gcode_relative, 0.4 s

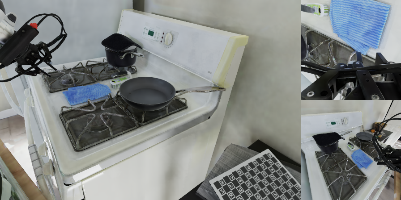R 329 229 123, 60 -5 -80, -80 5 -60, 29. Camera 67 -472 415, 66 53 -53, 65 -76 3

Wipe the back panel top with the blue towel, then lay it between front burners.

M2
